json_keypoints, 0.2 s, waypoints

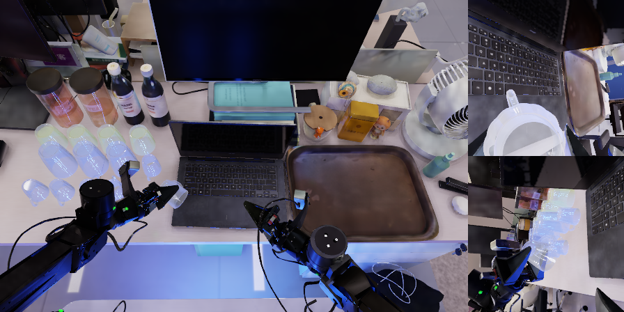R 241 -90 186, 66 73 -19, 4 -28 -96, 87. L 311 107 142, 57 -71 -40, -10 -55 83, 47. Camera -4 -29 847, 51 -3 -86, -1 -100 2
{"right": {"points": [162.1, -177.6, 208.7, 239.0, -74.8, 236.9, 242.8, -105.3, 134.4]}, "left": {"points": [242.1, 192.8, 190.3, 307.5, 88.9, 169.3, 314.5, 125.8, 114.3]}}

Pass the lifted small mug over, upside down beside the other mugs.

{"right": {"points": [162.6, -185.7, 214.1, 238.6, -79.7, 230.9, 243.0, -121.7, 132.1]}, "left": {"points": [244.9, 197.2, 190.6, 320.7, 118.1, 140.6, 323.0, 132.0, 126.1]}}
